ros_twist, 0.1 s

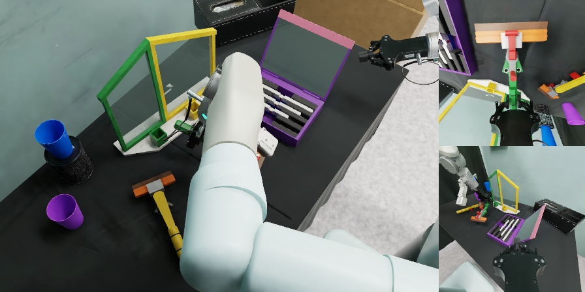R 353 -301 185, 78 51 -35, 55 -84 -1, 0. L 557 78 107, 38 -4 -93, -27 95 -15, 22. Camera 213 419 840, 33 -40 -86, -78 -63 0

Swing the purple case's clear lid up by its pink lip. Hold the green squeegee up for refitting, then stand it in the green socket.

right_twist: {linear: {x: 0.000, y: 0.000, z: 0.000}, angular: {x: 0.00, y: 0.00, z: 0.00}}
right_gripper: {position: 0.000}
left_twist: {linear: {x: -0.013, y: -0.030, z: 0.086}, angular: {x: -0.11, y: -0.59, z: -0.39}}
left_gripper: {position: 0.000}
